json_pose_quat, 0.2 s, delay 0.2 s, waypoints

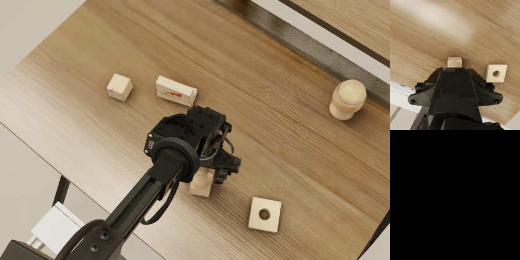R 236 36 76, 3 1 -100, 44 -90 1, 38. Camera 49 -94 749, 31 24 -92, 61 -80 0
{"arm": {"position": [0.236, 0.036, 0.076], "rotation": [0.000, -0.974, -0.227, -0.014], "gripper": 0.038}}

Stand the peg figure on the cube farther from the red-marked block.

{"arm": {"position": [0.230, 0.034, 0.114], "rotation": [0.001, -0.973, -0.230, -0.005], "gripper": 0.050}}
